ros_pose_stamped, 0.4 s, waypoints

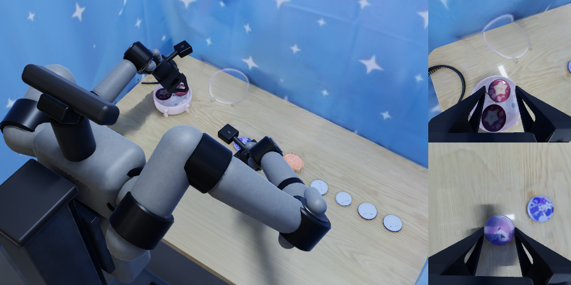R 392 -84 28, 10 48 -87, 99 -15 3, 56. L 535 213 72, 49 -28 -82, -40 -91 7, 58. Camera -330 -496 1177, 52 35 -78, 56 -83 0
right_pose: {position: {x: 0.3922, y: -0.0842, z: 0.0278}, orientation: {x: -0.730, y: -0.634, z: -0.202, w: 0.157}}
right_gripper: {position: 0.0565}
left_pose: {position: {x: 0.5351, y: 0.2132, z: 0.0724}, orientation: {x: 0.936, y: -0.186, z: 0.282, w: 0.093}}
left_gripper: {position: 0.0576}

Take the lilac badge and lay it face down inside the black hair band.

right_pose: {position: {x: 0.4056, y: -0.0722, z: 0.0861}, orientation: {x: -0.629, y: -0.633, z: -0.382, w: 0.242}}
right_gripper: {position: 0.0151}
left_pose: {position: {x: 0.5229, y: 0.1764, z: 0.1149}, orientation: {x: 0.873, y: -0.164, z: 0.341, w: 0.307}}
left_gripper: {position: 0.0876}
